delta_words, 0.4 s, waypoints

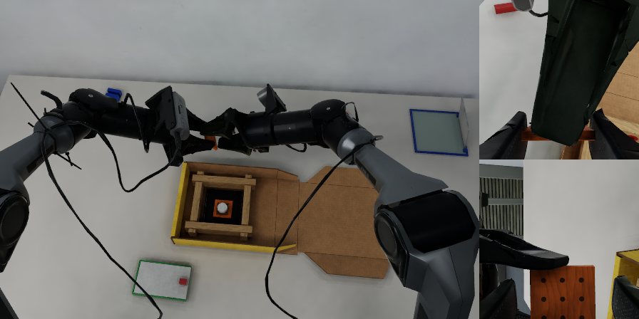R -45 670 394, -88 45 16, 46 89 3, 56. L -64 665 391, 83 54 12, 19 -7 -98, 37. Camera 821, 0 89 46, 100 0 0

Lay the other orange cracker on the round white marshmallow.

R left 2 down 1 away 1 cw 1 open 1 L right 0 tipaway 0 close 3
